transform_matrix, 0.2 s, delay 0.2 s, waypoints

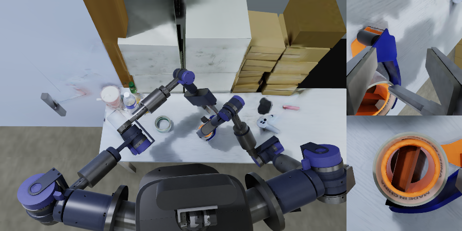R 349 -152 80, 16 12 -98, 59 -81 0, 90. L 440 -201 108, -33 -58 -75, -37 -65 67, 42. Camera -31 39 1206, 39 -2 -92, -9 -100 -2
right matrix: 0.794 0.586 0.161 0.349 0.573 -0.810 0.122 -0.152 0.202 -0.005 -0.979 0.080; gripper: 0.090
left matrix: 0.867 -0.370 -0.335 0.440 -0.499 -0.647 -0.577 -0.201 -0.003 0.667 -0.745 0.108; gripper: 0.042

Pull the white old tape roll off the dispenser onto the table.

right matrix: 0.791 0.589 0.166 0.349 0.576 -0.808 0.123 -0.152 0.206 -0.002 -0.978 0.080
left matrix: 0.869 -0.367 -0.331 0.442 -0.495 -0.654 -0.573 -0.200 -0.006 0.662 -0.750 0.108; gripper: 0.041
